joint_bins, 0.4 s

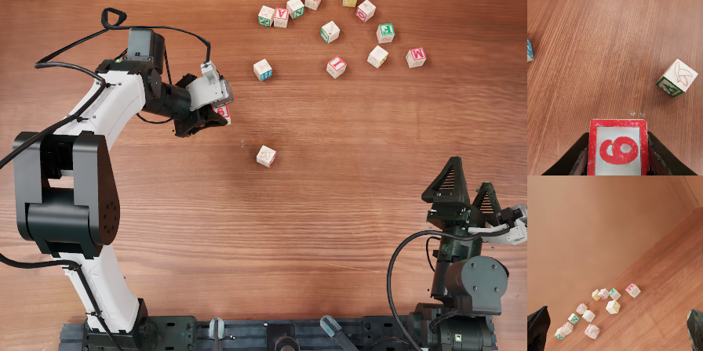R joints -4 1 -1 2 13 39, 238 -301 209, 96 -29 0, -22 -75 -63, 91. L joints -4 119 81 -42 41 69, 409 111 90, 11 -67 -73, -98 -21 4, 29. Camera 29 16 876, 31 1 -95, 0 -100 -1

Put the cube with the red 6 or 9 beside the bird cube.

128 128 128 128 128 128 255 116 108 94 140 128 130 50
